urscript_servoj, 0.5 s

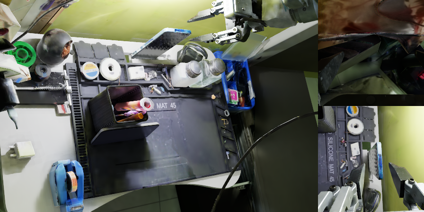R joints -144 -20 98 98 27 -13 -57, 470 -273 176, 15 36 -92, 98 4 18, 39. L joints 86 -25 -66 -83 -15 36 70, 420 570 173, 50 -28 -82, -48 -88 1, 101. Camera 149 209 697, 23 -56 -80, -15 -83 54
servoj([-2.5185, -0.3463, 1.7144, 1.7104, 0.4694, -0.2343, -1.0004]) # right
rq_move(157) # right
servoj([1.4990, -0.4426, -1.1453, -1.4426, -0.2686, 0.6217, 1.2169]) # left
rq_move(0) # left

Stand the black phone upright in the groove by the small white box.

servoj([-2.4415, -0.2462, 1.7380, 1.8107, 0.4447, -0.2635, -1.0783]) # right
rq_move(78) # right
